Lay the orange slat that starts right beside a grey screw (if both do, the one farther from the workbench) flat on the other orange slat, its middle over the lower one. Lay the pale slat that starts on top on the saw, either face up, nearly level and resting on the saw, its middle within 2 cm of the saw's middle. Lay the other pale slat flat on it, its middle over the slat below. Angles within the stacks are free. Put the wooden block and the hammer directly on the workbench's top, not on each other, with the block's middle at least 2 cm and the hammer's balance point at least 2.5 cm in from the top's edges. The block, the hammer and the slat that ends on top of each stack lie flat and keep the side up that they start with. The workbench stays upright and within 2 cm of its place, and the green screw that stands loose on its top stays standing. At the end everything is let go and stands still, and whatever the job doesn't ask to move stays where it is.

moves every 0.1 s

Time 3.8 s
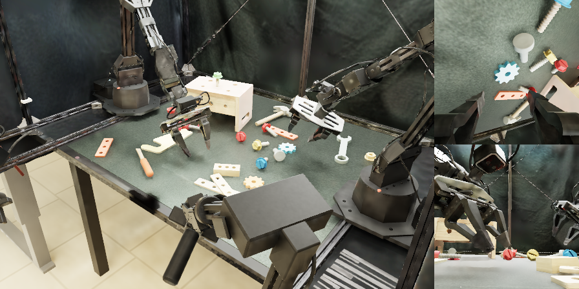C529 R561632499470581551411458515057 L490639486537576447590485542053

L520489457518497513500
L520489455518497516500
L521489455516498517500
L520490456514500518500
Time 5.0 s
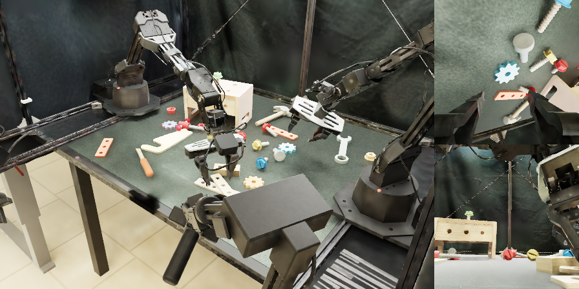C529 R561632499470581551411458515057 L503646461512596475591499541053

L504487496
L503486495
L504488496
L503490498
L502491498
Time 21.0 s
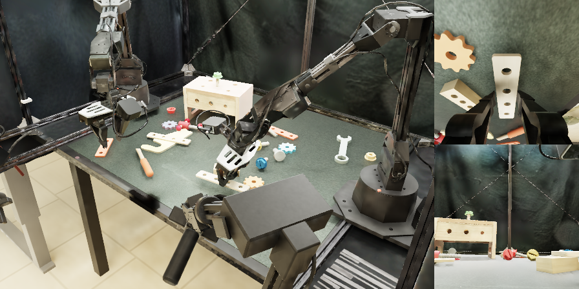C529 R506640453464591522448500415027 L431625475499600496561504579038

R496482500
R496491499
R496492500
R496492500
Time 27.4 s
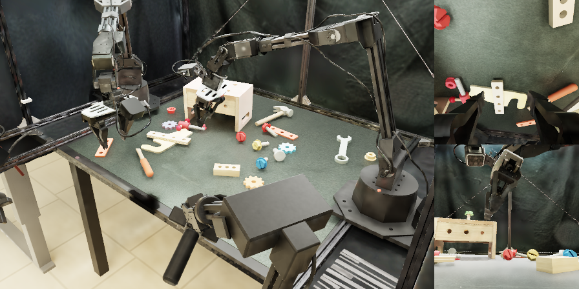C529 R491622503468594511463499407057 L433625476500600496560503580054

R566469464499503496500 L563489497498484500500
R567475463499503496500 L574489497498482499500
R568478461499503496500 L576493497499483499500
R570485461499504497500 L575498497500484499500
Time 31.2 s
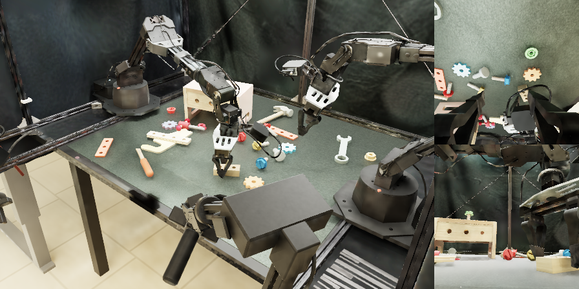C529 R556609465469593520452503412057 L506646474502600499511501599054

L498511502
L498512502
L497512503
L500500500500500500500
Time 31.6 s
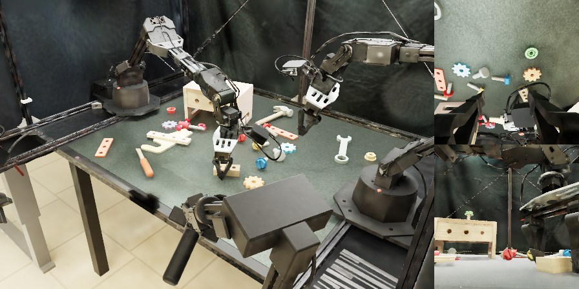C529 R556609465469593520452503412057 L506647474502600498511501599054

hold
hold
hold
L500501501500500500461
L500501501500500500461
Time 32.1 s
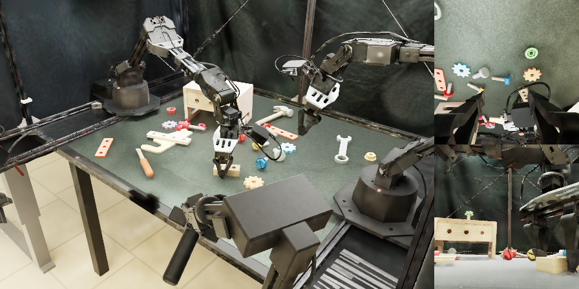C529 R556609465469593520452503412057 L506647474502600498511501599035

L499501500500500500474
L499501500500500500487
L499501500500500500487
L499501500500500500487
L499498500
L499496500
L499487501
L500479501
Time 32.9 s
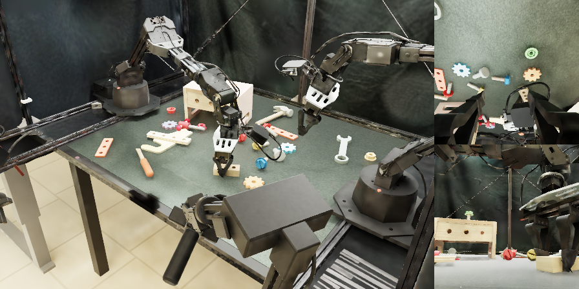C529 R556609465469593520452503412057 L506647475501600500511500599029

L500467499
L503455497
L503451496498500498490
L503452496
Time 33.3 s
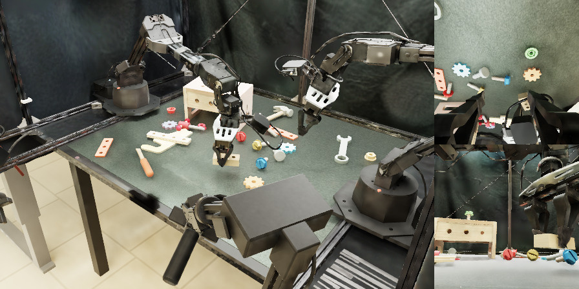C529 R556609465469593520452503412057 L505637475500600501511499599029

L502466497
L502477497498500498490
L502484497498500498490
L502486497498501498490
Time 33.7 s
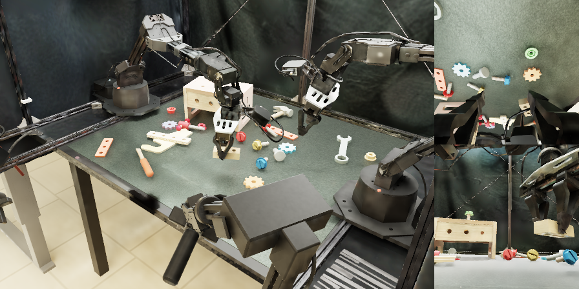C529 R556609465469593520452503412057 L506633475500600501511499599029

L502487497498500498490
L502487497498500498490
L501489498
L501493499
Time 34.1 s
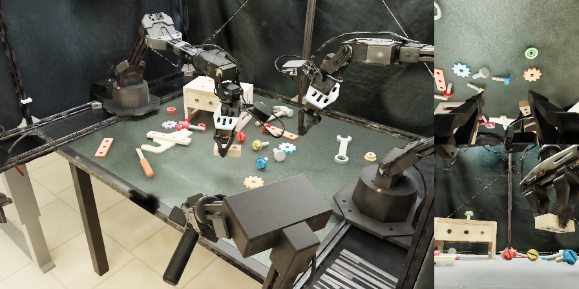C529 R556609465469593520452503412057 L506630474501600499511501599029

L500497499
hold
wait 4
L497496510
L495491520500499500490
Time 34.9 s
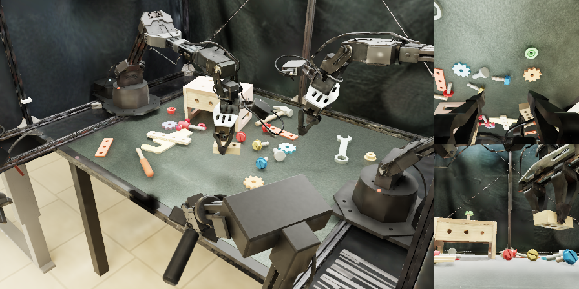C529 R556609465469593520452503412057 L505628475502600499511501599029

L491483540500493500490
L489478556500488500490
L489475568500483501490
L488475572501481501490
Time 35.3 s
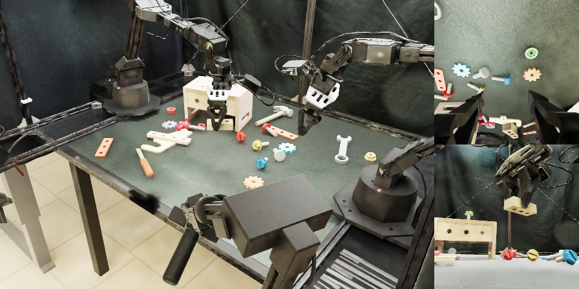C529 R556609465469593520452503412057 L501619490503600498500502600029

L486476572501480502490
L484476571501481502490
L484477571501481502490
L484478571502481502490
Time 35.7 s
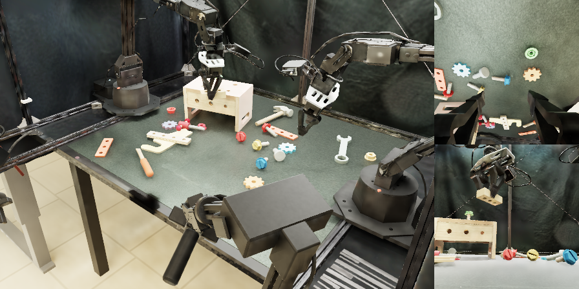C529 R556609465469593520452503412057 L495605517504600497474504597029

L483482572502480503490
L483485573502480503490
L483493576502480503490
L483500576502481504490
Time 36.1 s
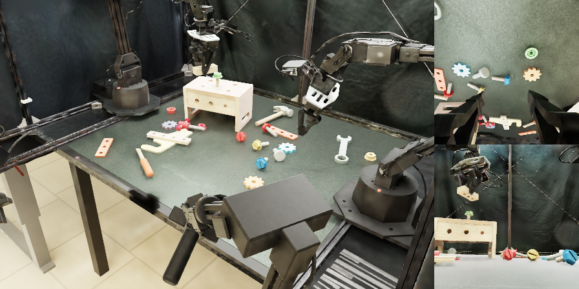C529 R556609465469593520452503412057 L489596542506600497453506588029

L485519568503486504490
L486534560503491504490
L491543538502496504490
L496545522502498505490
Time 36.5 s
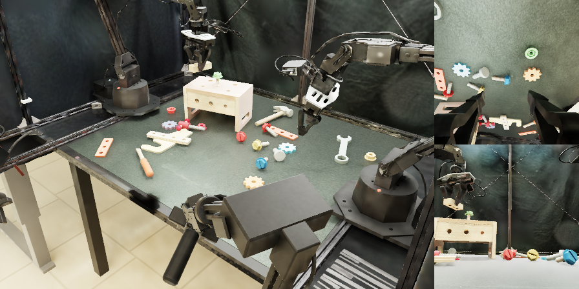C529 R556609465469593520452503412057 L485603560507600498444505583029

L499540508502499505490
L499535503501500505490
L499529502501500505490
L499525503502499505490
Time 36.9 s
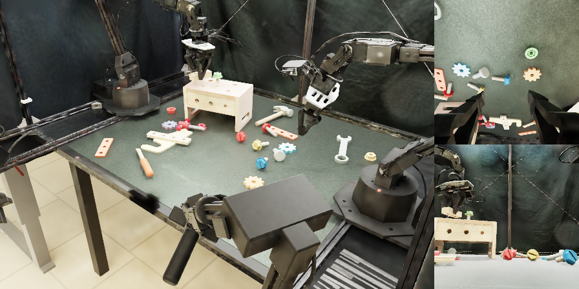C529 R556609465469593520452503412057 L485610561507600498444506583029

L498520502502499505490
L498516503502499505490
L498514503502499505490
L498514502501499505490
L498514502501499505490
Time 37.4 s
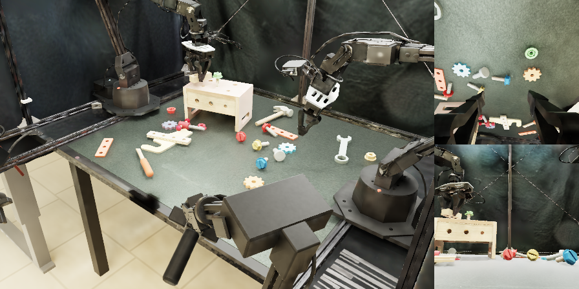C529 R556609465469593520452503412057 L485612561507600498444505583029

L498513502501499505490
L499510502501499504490
L499506501
L499503500
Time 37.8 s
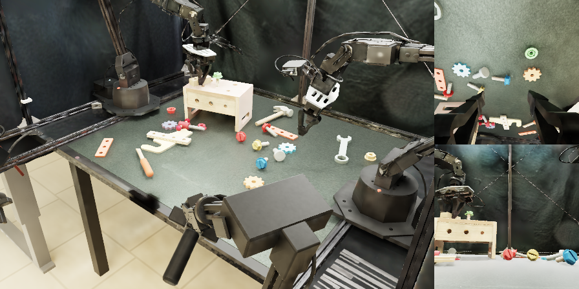C529 R556609465469593520452503412057 L485615561503600499444502583029

hold
hold
hold
L500500500500500500514
L500500501500500500514
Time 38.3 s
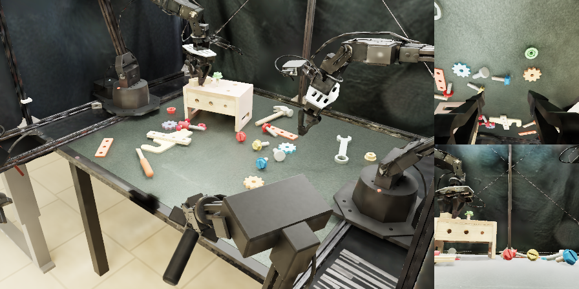C529 R556609465469593520452503412057 L485615561503600499443502582036

L500500501500500500511
hold
hold
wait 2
L500488500499500495500
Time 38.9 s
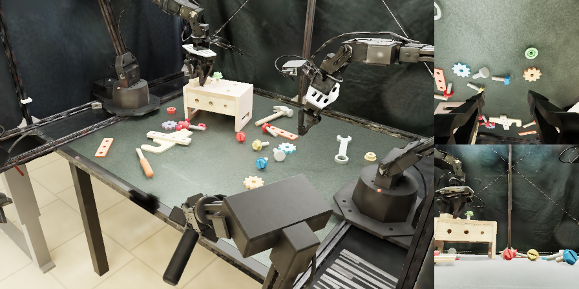C529 R556609465469593520452503412057 L485614562503600499443502582042

L500477500497500491500
L510459495495502485500
L520448491493502481500
L540456482496512485513
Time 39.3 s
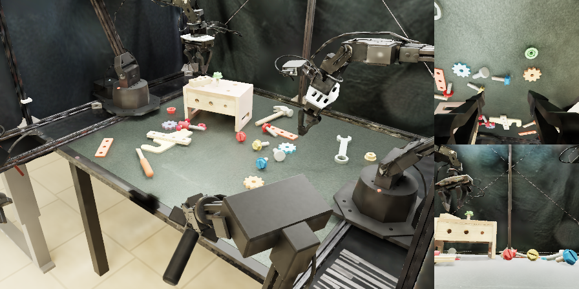C529 R556609465469593520452503412057 L489602561518598494447515583044

L554468475500521490513
L561487471504528495508
L562497470505530496500
L560506470505531496500
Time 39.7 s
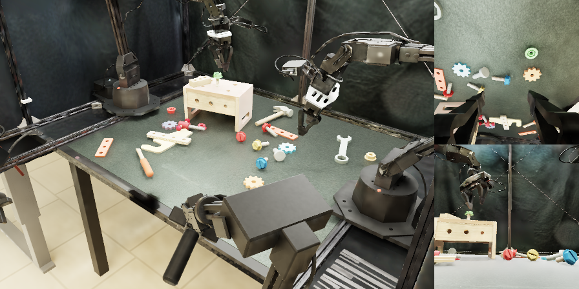C529 R556609465469593520452503412057 L506599554521598492473514595054

L560510470504531496500
L558514470504532496500
L557516470504532496500
L556520471503531495500
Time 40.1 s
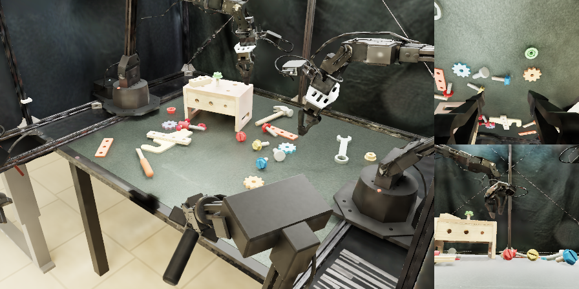C529 R556609465469593520452503412057 L529608544517598490518506598054

L555521471503531494500
L554522471503531493500
L553523472502531493500
L551528472502527493500
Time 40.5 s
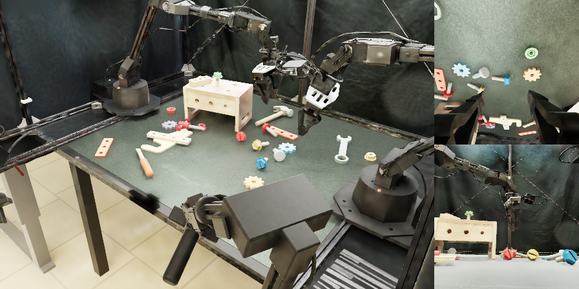C529 R556609465469593520452503412057 L545620538517598489551501586054

L550532472501522494500
L538535477500512496500
L526536482500505499500
L515525487499502500500
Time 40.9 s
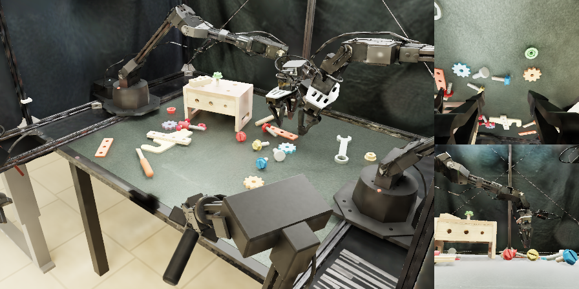C529 R556609465469593520452503412057 L557637532515598489566499575054

L509515489499502500500
L506499490
L505490492499501497500
L505484492498500496500
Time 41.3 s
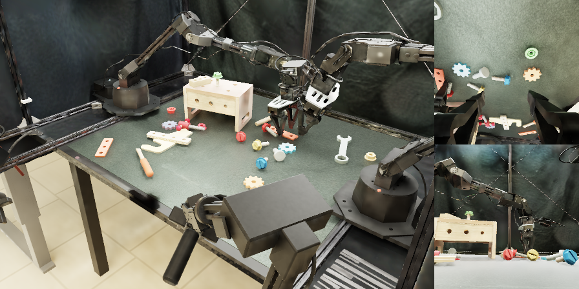C529 R556609465469593520452503412057 L558645532512599490566500575054

L505483493498500496500
L505483492498500496500
L504483493498501496500
L504484493498501496500
L503485494498500497500
L502488497
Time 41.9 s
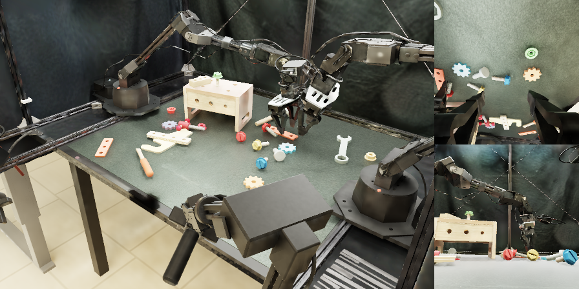C529 R556609465469593520452503412057 L559643530514598489567499574054

L501493498
L501497500
hold
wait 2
L500503500
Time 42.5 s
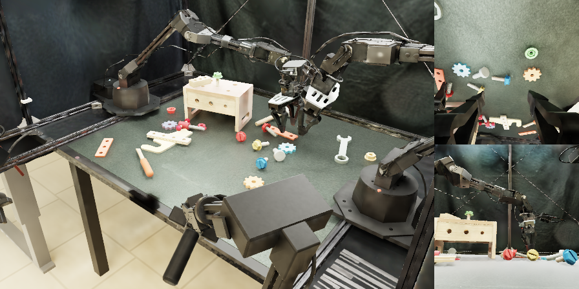C529 R556609465469593520452503412057 L559642530515598488567499574054

L500505500
L500509501
L498508501
L497512502
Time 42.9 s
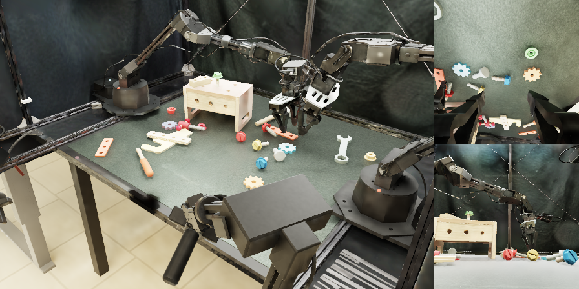C529 R556609465469593520452503412057 L561642529517598487567499574054

L496514502
L496516502
L495518502501500503500
L495520502502500503500
